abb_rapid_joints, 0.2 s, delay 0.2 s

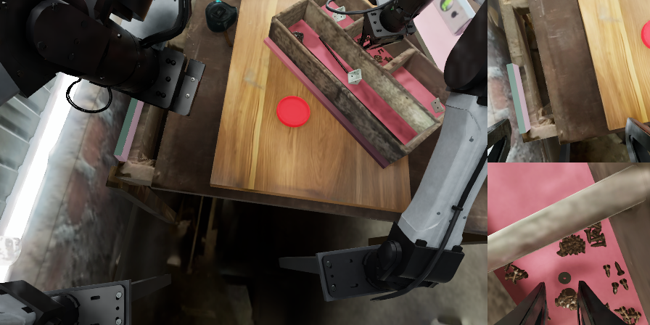R joints -16 141 117 -59 -7 -22, 491 -389 65, 15 7 -99, 13 -99 -5, 25. L joints -36 88 77 -52 -5 -8, 307 64 240, 40 -19 -89, -45 -89 -2, 90. Camera 54 2 598, 31 -10 -95, -13 -99 6
T_ROB_R: MoveAbsJ [-15.7,140.9,116.8,-58.5,-6.6,-22.3], vmax, fine, tool0;
T_ROB_R: g_MoveTo 25.1;
T_ROB_L: MoveAbsJ [-36.1,88.1,76.8,-52.5,-5.0,-7.8], vmax, fine, tool0;
T_ROB_L: g_MoveTo 90.4;

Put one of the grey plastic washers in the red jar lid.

T_ROB_R: MoveAbsJ [-14.1,147.1,130.2,-69.6,-2.1,-24.4], vmax, fine, tool0;
T_ROB_R: g_MoveTo 24.4;
T_ROB_L: g_MoveTo 90.6;
